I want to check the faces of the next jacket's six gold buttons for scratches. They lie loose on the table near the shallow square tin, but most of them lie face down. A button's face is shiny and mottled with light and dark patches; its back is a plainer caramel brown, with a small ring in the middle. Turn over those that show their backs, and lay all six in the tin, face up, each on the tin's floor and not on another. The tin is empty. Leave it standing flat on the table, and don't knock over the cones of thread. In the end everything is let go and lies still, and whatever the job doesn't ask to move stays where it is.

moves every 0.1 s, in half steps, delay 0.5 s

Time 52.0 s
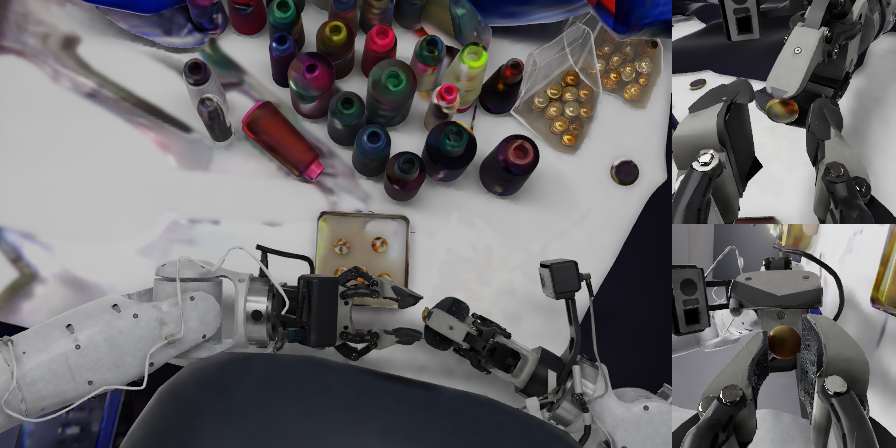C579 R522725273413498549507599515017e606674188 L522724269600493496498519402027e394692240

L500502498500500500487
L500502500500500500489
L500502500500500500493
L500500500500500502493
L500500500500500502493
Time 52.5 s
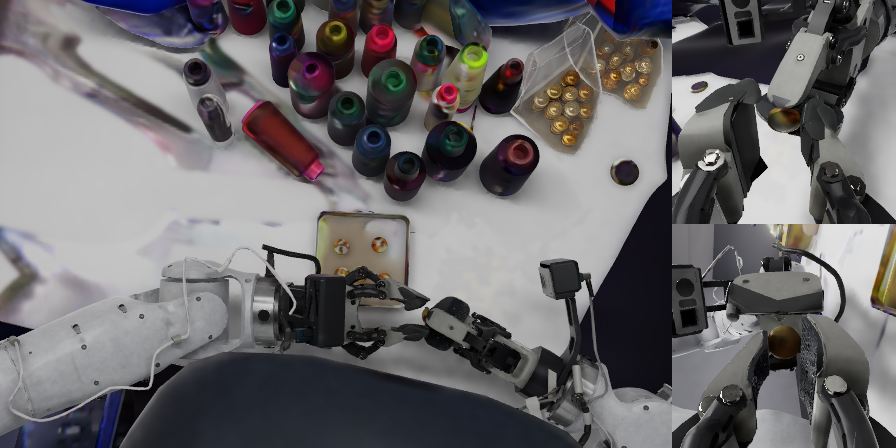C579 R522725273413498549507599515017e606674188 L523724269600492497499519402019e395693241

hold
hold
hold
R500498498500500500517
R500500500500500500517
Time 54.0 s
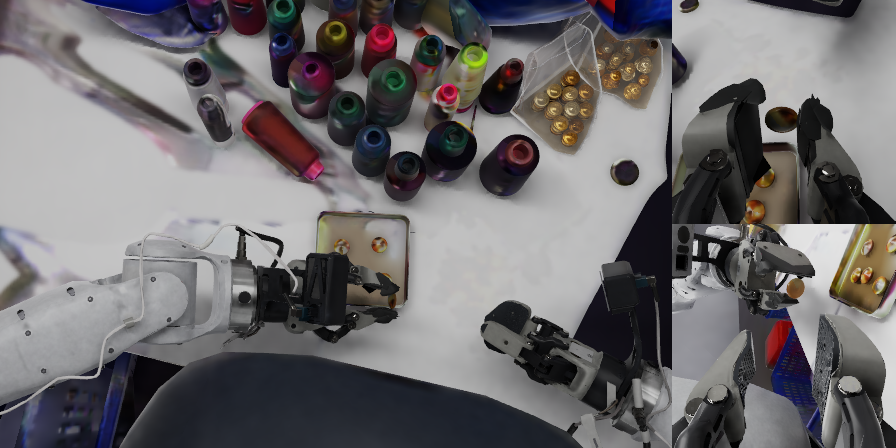C579 R538722270412512546530589534037e612660186 L514732275595530499495515401017e386686243

R554492476537492443520 L501520545500496564490
R550492477537492443512e489406513 L502528543498496566490
R533492483527492460507e489432515 L507528527500498548490
R519498485515494476500 L509524518500500527490e554472550
R509500494507498488500 L502516508499500513490e519474534
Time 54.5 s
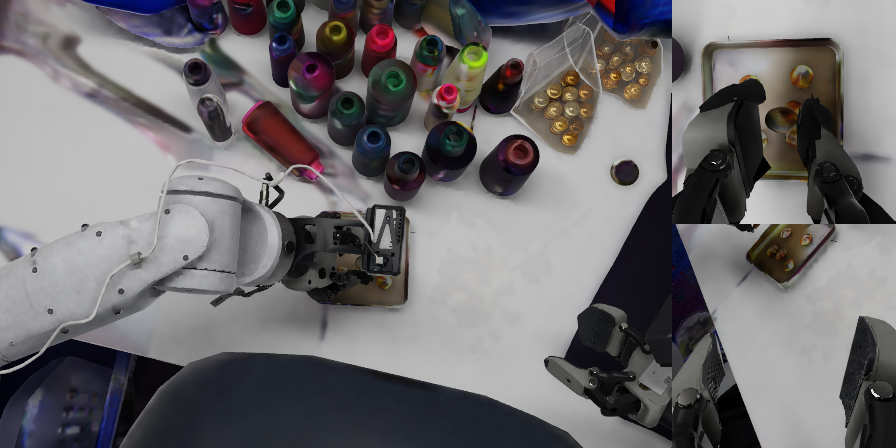C579 R555718266420535549560551561070e616637183 L506739285563578500491507401017e392686254

R503500495 L502502510
L504498501
L506498499
L506498499
L506498499
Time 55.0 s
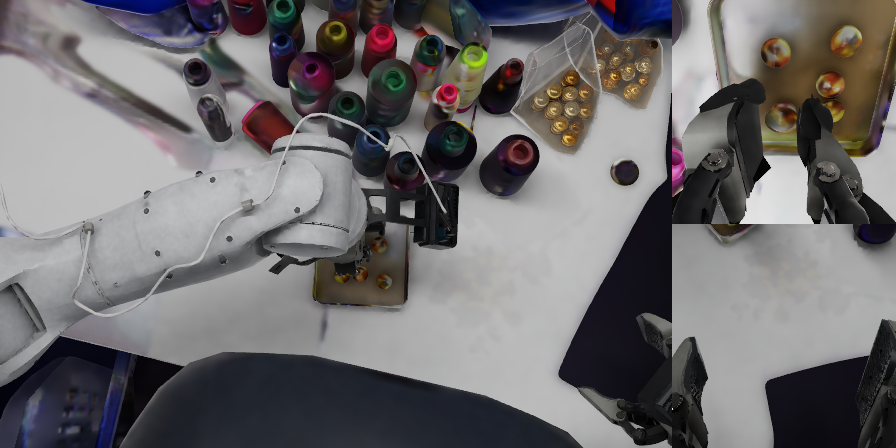C579 R564716261435550557568504574090e614618185 L504747293520598499492501400017e416685268

hold
hold
hold
hold
L504512499
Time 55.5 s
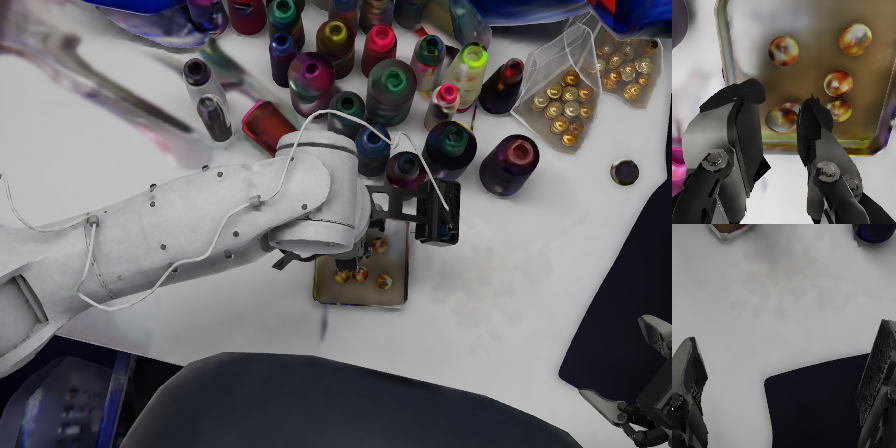C579 R564715261435551557568503574090e614617185 L504747293519598500492501400017e416684270

L507526496500502500490
L505538495e502490510
L500546494e499488513
L491532504
L487518507
L491506506502498501514
L493504506502500501511e494492508
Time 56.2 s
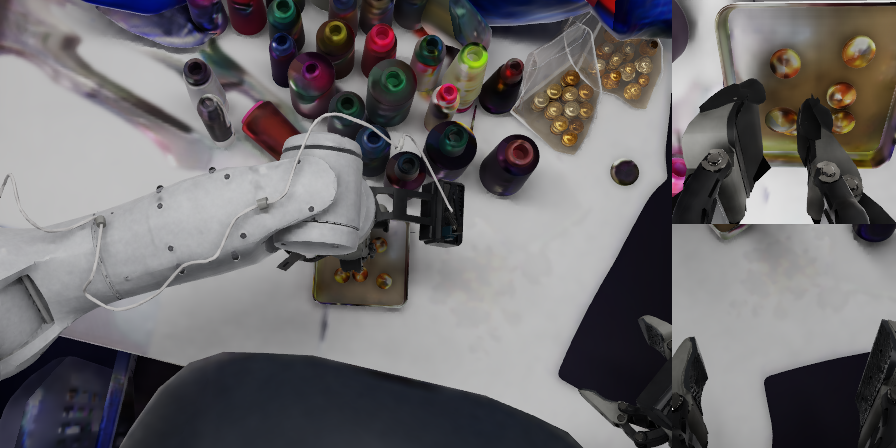C579 R564716261436551557568503574090e614617185 L506750293520598500491501400017e417684270

L495504503500500500508e496492507
L493502506
L491502504
L494502501
L496474499
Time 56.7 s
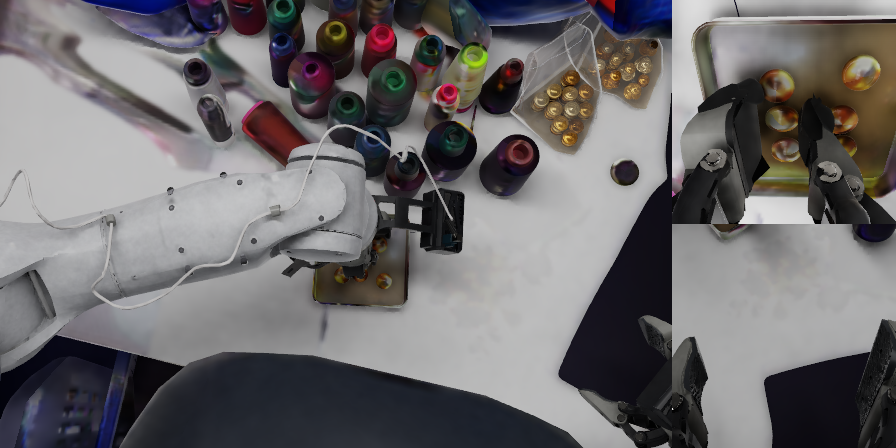C579 R564716261436551557568503574090e614617185 L506755292519598500491502400022e418683272

L496444499
L490408500501500487500
L482390500500500477500e424454519
L464394497499500461539e382450497
L458402496501500446539
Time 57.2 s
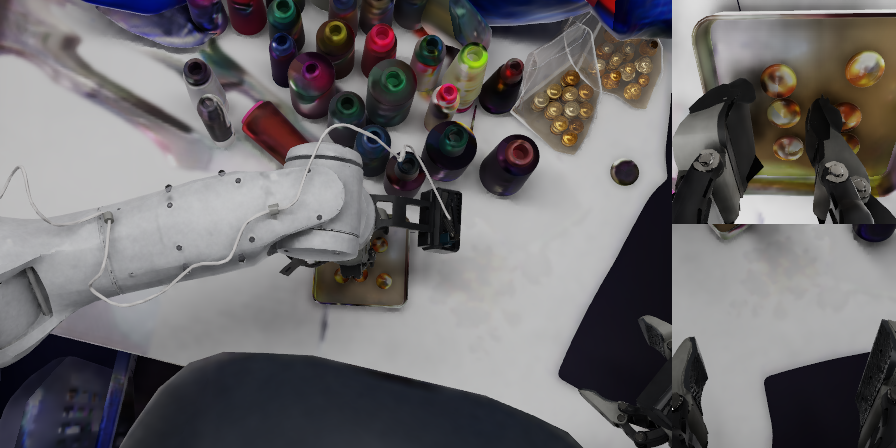C579 R564716261436551557568503574090e614617185 L505755292519598500491501400027e416681273

L461446493498500457540
L477482491497500470533
L492498494499500486521
L493502498500498498509
hold
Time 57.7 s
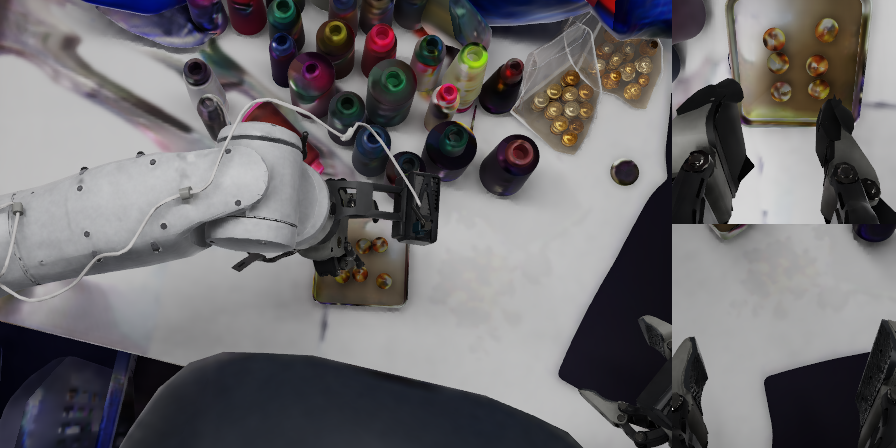C579 R564716261436551557568503574090e614617185 L501732291540592498491502400048e401674274

hold
hold
hold
hold
hold
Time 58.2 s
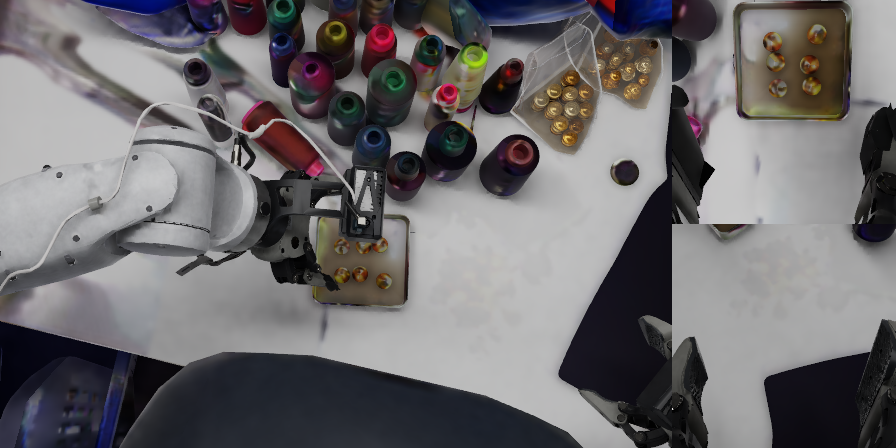C579 R564716261436551557568503574090e614617185 L498728290556583498492503400089e386671266

hold
hold
hold
hold
hold
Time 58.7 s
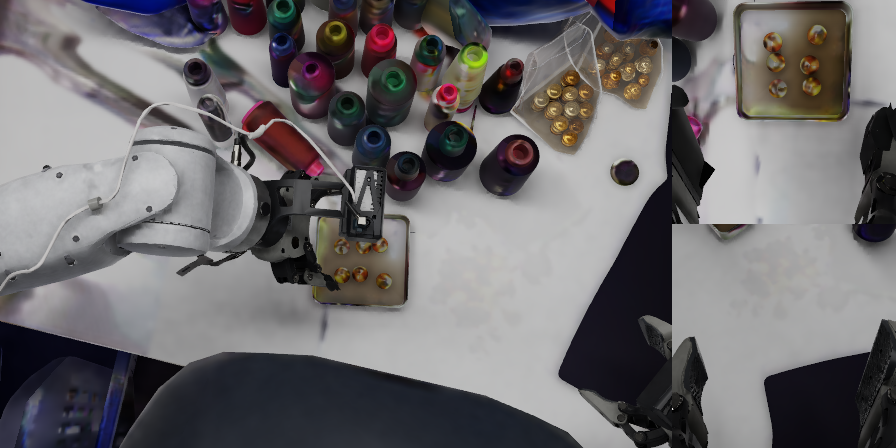C579 R564716261436551557568503574090e614617185 L498727290556583498492503400089e386671266

hold
hold
